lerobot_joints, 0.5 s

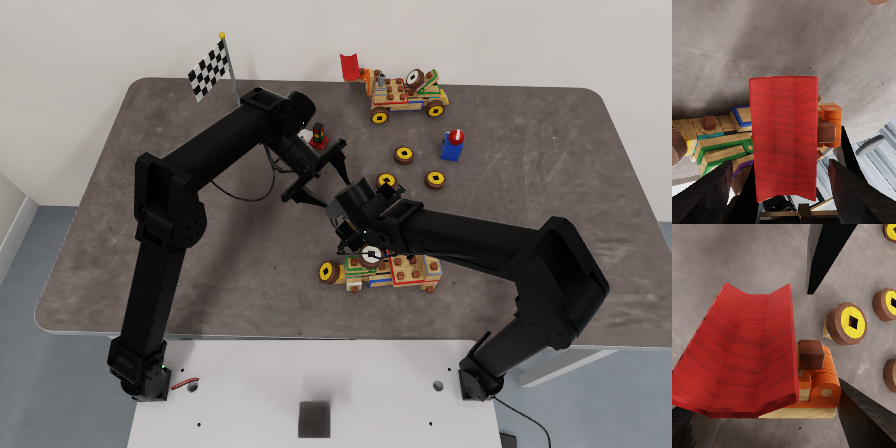R joints 44 89 52 -18 27 -10, 328 -108 103, 66 2 -75, 53 -72 45, 63. L joints -32 132 121 -69 43 -60, 350 -43 140, -27 -65 -71, 51 -72 47, 56. Camera -142 -32 836, 52 -1 -86, 0 -100 1
{"right_j1.pos": 43.6, "right_j2.pos": 89.2, "right_j3.pos": 52.0, "right_j4.pos": -18.4, "right_j5.pos": 26.8, "right_j6.pos": -9.7, "right_grip.pos": 72, "left_j1.pos": -31.7, "left_j2.pos": 132.0, "left_j3.pos": 121.0, "left_j4.pos": -69.4, "left_j5.pos": 43.3, "left_j6.pos": -59.6, "left_grip.pos": 64}

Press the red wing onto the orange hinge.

{"right_j1.pos": 44.6, "right_j2.pos": 88.7, "right_j3.pos": 53.2, "right_j4.pos": -16.7, "right_j5.pos": 26.2, "right_j6.pos": -9.8, "right_grip.pos": 25, "left_j1.pos": -31.5, "left_j2.pos": 132.9, "left_j3.pos": 123.2, "left_j4.pos": -72.2, "left_j5.pos": 43.6, "left_j6.pos": -59.9, "left_grip.pos": 64}
